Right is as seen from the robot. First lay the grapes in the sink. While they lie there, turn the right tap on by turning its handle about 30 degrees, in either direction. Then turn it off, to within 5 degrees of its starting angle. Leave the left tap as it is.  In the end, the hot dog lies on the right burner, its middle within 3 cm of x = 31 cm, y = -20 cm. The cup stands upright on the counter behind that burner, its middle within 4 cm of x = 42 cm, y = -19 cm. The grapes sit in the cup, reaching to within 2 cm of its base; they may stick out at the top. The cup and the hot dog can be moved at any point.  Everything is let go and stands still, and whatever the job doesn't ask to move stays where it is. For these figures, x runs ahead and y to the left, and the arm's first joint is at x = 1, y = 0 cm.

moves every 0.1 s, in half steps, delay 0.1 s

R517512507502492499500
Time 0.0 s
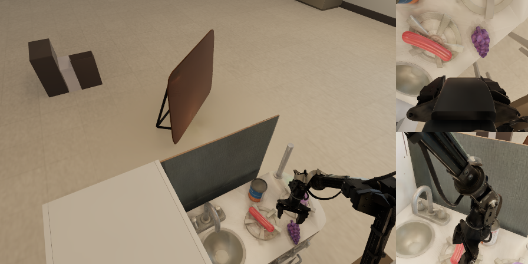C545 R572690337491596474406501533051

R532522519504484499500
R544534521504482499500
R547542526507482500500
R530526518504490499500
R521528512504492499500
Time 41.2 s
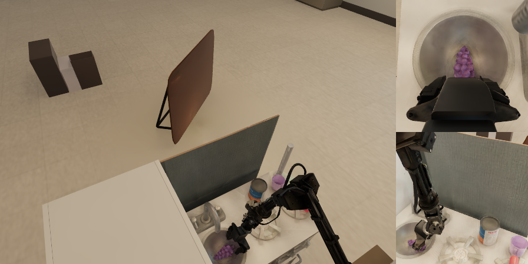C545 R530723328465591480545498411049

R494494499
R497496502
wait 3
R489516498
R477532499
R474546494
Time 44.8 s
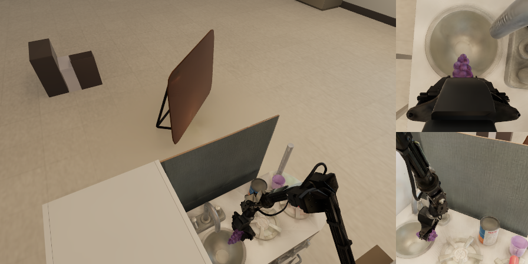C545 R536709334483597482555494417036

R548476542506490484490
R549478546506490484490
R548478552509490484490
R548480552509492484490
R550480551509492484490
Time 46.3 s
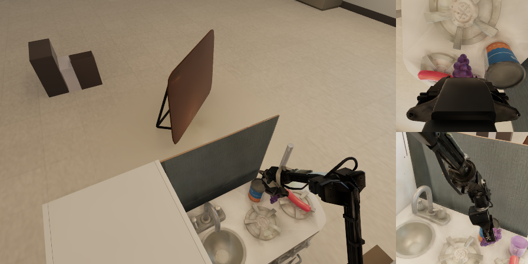C545 R572696368532592520575488435036

R528498551531484488490
R527500547528484488490
R516506523513490494490
R514510517510492493490
R515506529517490493490
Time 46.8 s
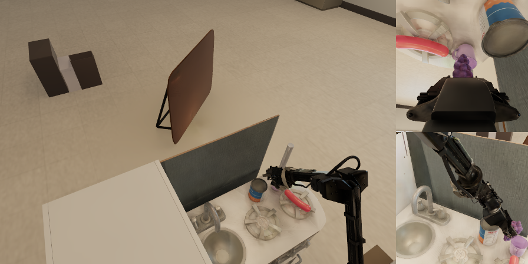C545 R578692381537580548582496443036

R515510526515490494490
R511510512508494497490
R507512510505496497490
R506512513507494495490
R508512512505494497490
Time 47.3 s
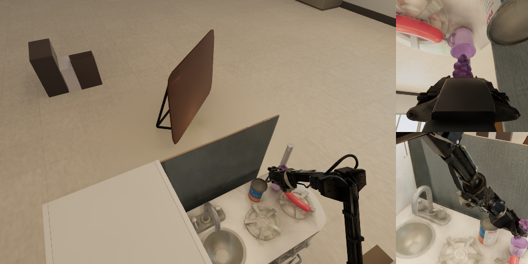C545 R581692387537571560586499448036

R508510512506496498490
R506510513506496498490
R506510513505496497490
R507512510505496497490
R503508508
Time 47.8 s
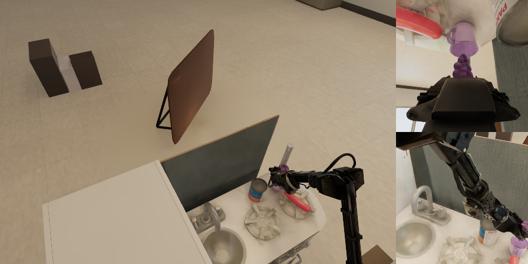C545 R583694389536566565588499452036

R501506504
R498504504
R499504503
R497504502
R499504503
hold
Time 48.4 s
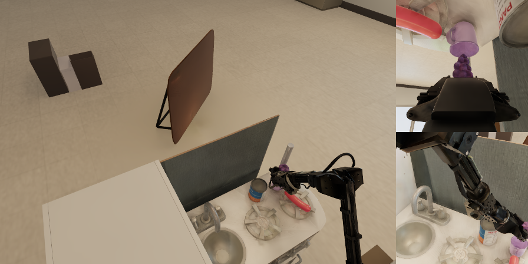C545 R583695389536566566588499453036

hold
hold
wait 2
R498518501
R499534498
R498534497
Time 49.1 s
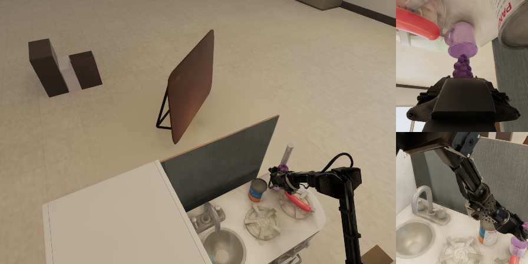C545 R583697390536566566588499453036

R499526498
R499518503
R500518500
R500516500
R498514501
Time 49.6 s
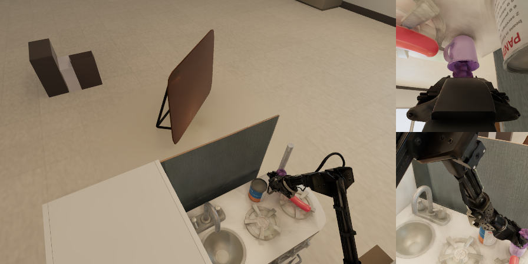C545 R583703390536566566588499453036

R498514501
R498514501
R498510501
hold
hold
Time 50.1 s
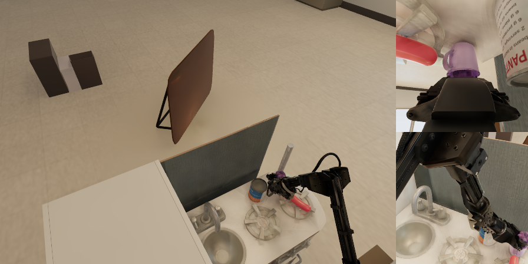C545 R583706390536566566588499453036

hold
hold
hold
hold
R499498498502500499516
R499498498502500499516
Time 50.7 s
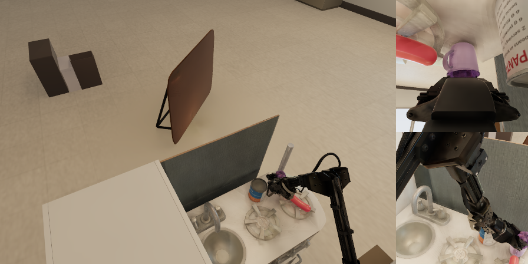C545 R583706390536566566588499453036

R497500499500500500513
hold
hold
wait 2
R500480493
R494458487
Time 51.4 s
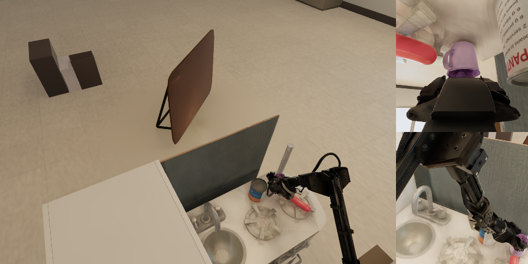C545 R583706390536565566588499452050

R490438485
R491422487
R489414488
R488412489
R488446494
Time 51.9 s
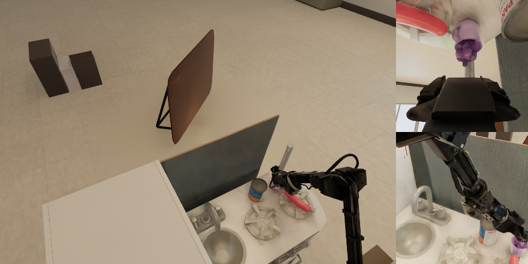C545 R584690387539565565586498450050

R489478498
R492498496
R494504495
R494504495
R495502496
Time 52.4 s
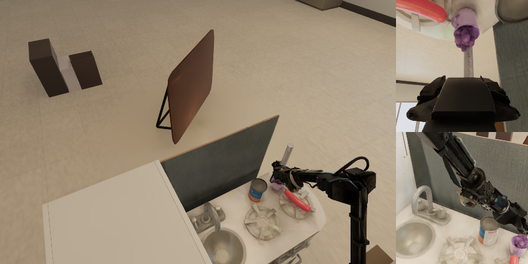C545 R584684387539564566586499450050

R495502496
hold
hold
hold
hold
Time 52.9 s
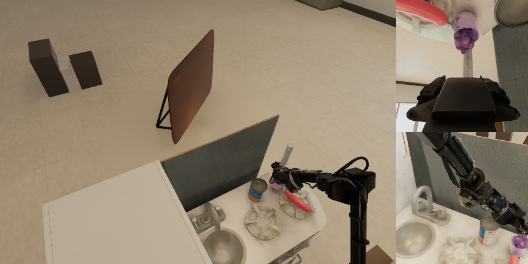C545 R583685387539564566587499450050

hold
hold
hold
hold
hold
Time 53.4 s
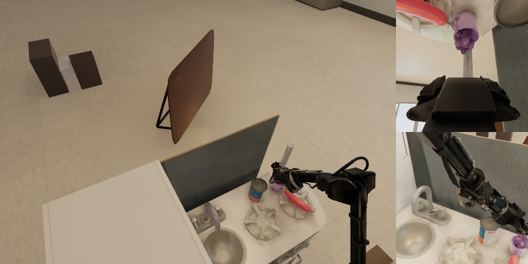C545 R583685387538564566587499451050

hold
hold
hold
hold
hold
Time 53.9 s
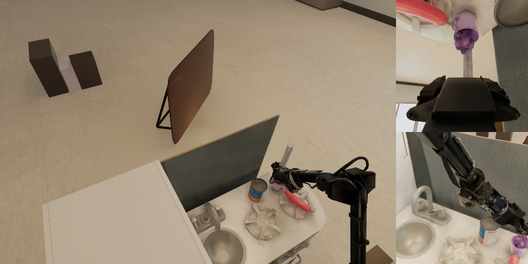C545 R583685387538564566587499451050

done
